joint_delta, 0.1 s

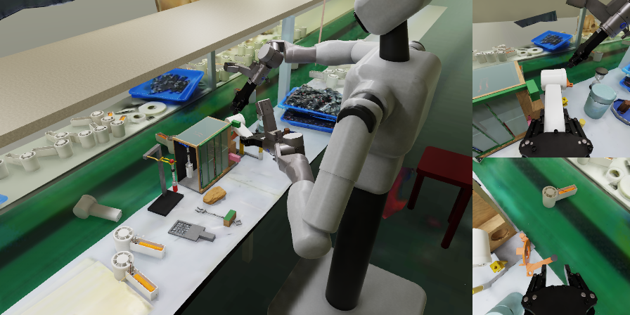R joints 72 40 -76 -74 52 48 28, 590 -137 128, 37 44 -82, 76 -65 0, 35. L joints -2 35 48 -124 -34 24 33, 423 31 135, 85 -42 -31, -43 -90 2, 35. Camera -187 1022 825, 46 -69 -56, -84 -55 -1

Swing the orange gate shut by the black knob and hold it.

R500500500500500500500501 L488277522563518624712465
